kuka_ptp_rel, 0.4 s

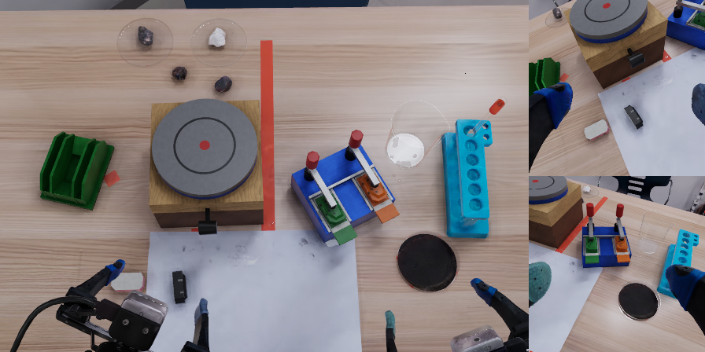R joints -66 20 12 116 4 10 26, 157 -178 193, 92 27 -27, 31 -94 12, 94. L joints 57 -15 -1 123 7 -8 -3, 182 125 175, 86 -30 -41, -40 -90 -19, 94. Camera 29 10 901, 36 0 -93, -1 -100 0

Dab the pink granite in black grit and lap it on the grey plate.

L: PTP_REL {A1 -9.78, A2 3.15, A3 -1.52, A4 1.75, A5 -9.24, A6 -1.71, A7 30.41}
L: GRIP(76.1)
